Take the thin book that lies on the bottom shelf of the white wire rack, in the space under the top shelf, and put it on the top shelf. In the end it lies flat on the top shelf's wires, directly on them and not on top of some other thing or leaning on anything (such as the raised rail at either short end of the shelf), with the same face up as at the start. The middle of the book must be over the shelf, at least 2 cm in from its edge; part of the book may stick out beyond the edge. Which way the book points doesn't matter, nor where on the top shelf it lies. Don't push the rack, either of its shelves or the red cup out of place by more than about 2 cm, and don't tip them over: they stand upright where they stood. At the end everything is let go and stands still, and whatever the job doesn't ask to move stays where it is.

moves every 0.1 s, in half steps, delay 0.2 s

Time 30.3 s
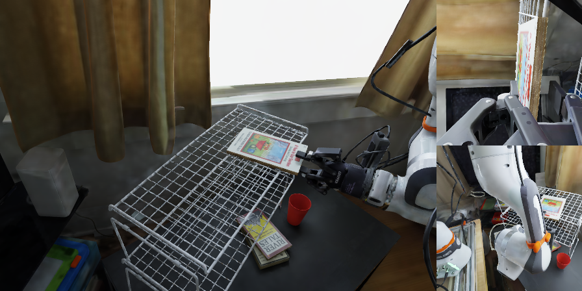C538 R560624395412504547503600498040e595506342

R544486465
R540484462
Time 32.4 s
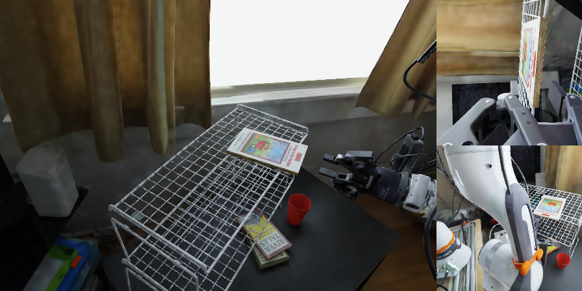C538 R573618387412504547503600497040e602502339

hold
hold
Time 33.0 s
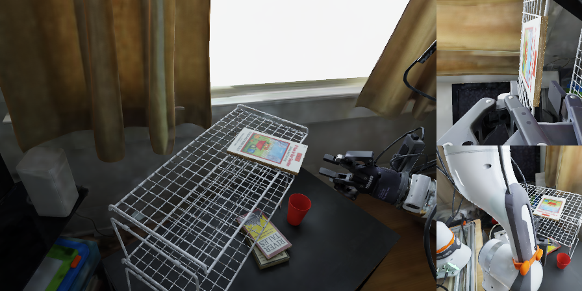C538 R573618387412504547503600498040e603501339

hold
hold
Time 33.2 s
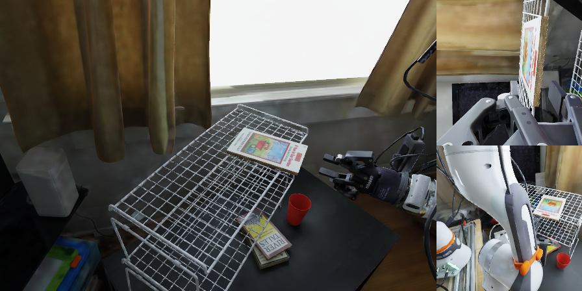C538 R573618387412504547503600498040e603501339

hold
hold
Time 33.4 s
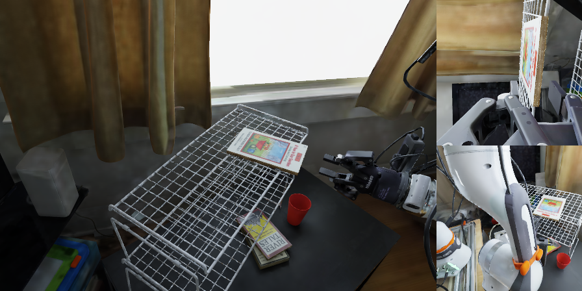C538 R573618387412504547503600498040e603501339

hold
hold
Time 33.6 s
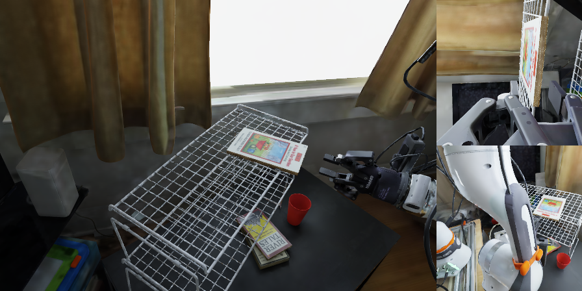C538 R573618387412504547503600498040e603501339

done
